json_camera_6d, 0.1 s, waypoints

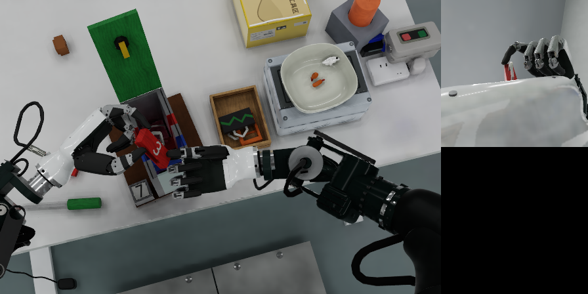R -91 13 881, -68 -41 -61, -72 22 66, 13, tips -26 127 158, -33 166 176, -33 125 126, -53 131 115, -72 137 105. L -117 -13 845, 94 7 -33, 15 -97 22, 29, tips 29 117 194, 31 183 204, 39 130 153, 60 135 147, 81 139 140. Camera 1118, 0 -29 -96
{"right": {"position": [-0.091, 0.013, 0.881], "rotation": [0.136, -0.885, 0.446, -0.722, 0.220, 0.656], "gripper": 0.013, "thumb": [-0.026, 0.127, 0.158], "index": [-0.033, 0.166, 0.176], "middle": [-0.033, 0.125, 0.126], "ring": [-0.053, 0.131, 0.115], "little": [-0.072, 0.137, 0.105]}, "left": {"position": [-0.117, -0.013, 0.845], "rotation": [0.304, 0.251, 0.919, 0.148, -0.965, 0.215], "gripper": 0.029, "thumb": [0.029, 0.117, 0.194], "index": [0.031, 0.183, 0.204], "middle": [0.039, 0.130, 0.153], "ring": [0.060, 0.135, 0.147], "little": [0.081, 0.139, 0.140]}}

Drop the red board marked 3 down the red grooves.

{"right": {"position": [-0.091, 0.013, 0.881], "rotation": [0.133, -0.890, 0.435, -0.719, 0.215, 0.661], "gripper": 0.000, "thumb": [-0.026, 0.127, 0.158], "index": [-0.033, 0.166, 0.176], "middle": [-0.033, 0.125, 0.126], "ring": [-0.053, 0.131, 0.115], "little": [-0.072, 0.137, 0.105]}, "left": {"position": [-0.116, -0.012, 0.845], "rotation": [0.303, 0.250, 0.920, 0.147, -0.966, 0.214], "gripper": 0.055, "thumb": [0.029, 0.117, 0.194], "index": [0.031, 0.184, 0.204], "middle": [0.039, 0.130, 0.153], "ring": [0.060, 0.135, 0.147], "little": [0.081, 0.139, 0.140]}}
